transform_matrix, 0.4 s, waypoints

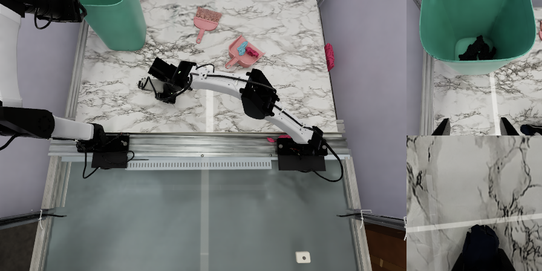R 212 178 15, 4 48 -88, 100 -9 0, 26. L 339 384 321, 60 -4 -80, -5 -100 1, 47. Camera -150 2 812, 23 0 -97, 1 -100 1
right matrix: 0.081 0.996 0.044 0.212 0.875 -0.093 0.475 0.178 0.478 0.000 -0.879 0.015; gripper: 0.026
left matrix: 0.797 -0.047 0.602 0.339 -0.032 -0.999 -0.036 0.384 0.603 0.010 -0.798 0.321; gripper: 0.047

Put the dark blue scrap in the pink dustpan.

right matrix: 0.083 0.996 0.041 0.210 0.879 -0.093 0.467 0.166 0.469 -0.003 -0.883 0.073; gripper: 0.023
left matrix: 0.797 -0.047 0.602 0.339 -0.032 -0.999 -0.037 0.384 0.603 0.010 -0.798 0.321
